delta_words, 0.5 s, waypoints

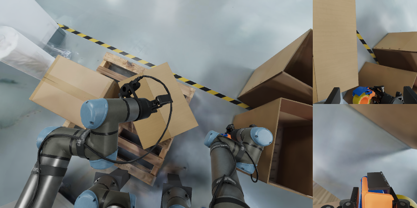R 380 937 4, -1 100 -1, 23 0 -97, 42. L -8 595 131, 59 77 25, 71 -64 30, 88. Camera 1322, -6 97 22, 100 6 0

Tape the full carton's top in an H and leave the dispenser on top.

R right 1 up 129 away 1 tipaway 0 close 40 L right 0
